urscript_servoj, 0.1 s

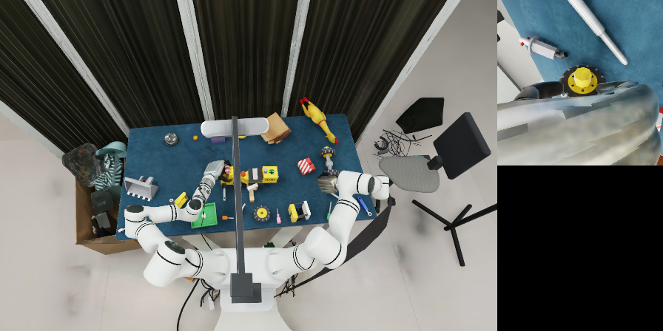R joints 57 -74 -58 -54 -99 78 -37, 396 -421 67, 49 -46 -74, 4 86 -51, 41, tips -7 86 128, -20 122 150, -18 82 83, -33 77 73, -53 77 67. L joints -42 -98 -32 -98 25 49 47, 440 58 100, 2 -69 -72, 100 2 1, 45, tips -4 88 142, 13 128 162, 19 77 104, 39 77 99, 54 76 80. Camera -154 7 1356, 45 -3 -89, -6 -100 0
servoj([0.9916, -1.2988, -1.0175, -0.9342, -1.7355, 1.3640, -0.6476]) # right
rq_move(148) # right
set_thumb([-0.007, 0.086, 0.128]) # right
set_index([-0.020, 0.122, 0.150]) # right
set_middle([-0.018, 0.082, 0.083]) # right
set_ring([-0.033, 0.077, 0.073]) # right
set_little([-0.053, 0.077, 0.067]) # right
servoj([-0.7285, -1.7097, -0.5508, -1.7081, 0.4405, 0.8639, 0.8239]) # left
rq_move(142) # left
set_thumb([-0.004, 0.088, 0.142]) # left
set_index([0.013, 0.128, 0.162]) # left
set_middle([0.019, 0.077, 0.104]) # left
set_ring([0.039, 0.077, 0.099]) # left
set_little([0.054, 0.076, 0.080]) # left

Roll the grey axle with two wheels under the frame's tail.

servoj([0.9719, -1.3177, -1.0149, -0.8898, -1.7329, 1.3658, -0.6271]) # right
rq_move(129) # right
set_index([-0.020, 0.121, 0.150]) # right
rq_move(255) # left
